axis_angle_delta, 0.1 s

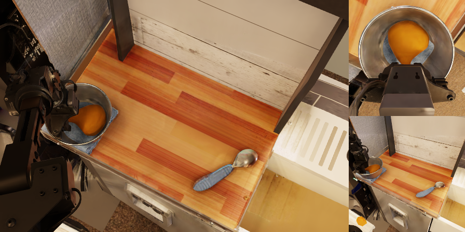R 240 203 32, 1 1 -100, -88 -47 -1, 29. Camera 74 -102 767, 33 17 -93, 45 -89 0

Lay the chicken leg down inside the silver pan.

position: 0.3 -0.1 2.7; rotation: 0.00 0.57 -0.82 0.3; gripper: 2.8
